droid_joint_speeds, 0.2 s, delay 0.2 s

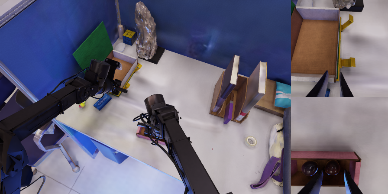R joints 30 130 113 -62 7 33, 424 -69 44, 18 0 -98, -5 -100 0, 37. L joints -12 128 107 -23 -5 -2, 586 163 88, 68 -12 -72, -17 -99 0, 21. Camera 166 -77 747, 50 13 -86, 24 -97 0

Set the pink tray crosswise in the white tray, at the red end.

[-0.08, -0.33, -0.48, 0.41, -0.22, -0.74, 0.58, 0.00, 0.00, 0.00, 0.00, 0.00, 0.00, 0.75]
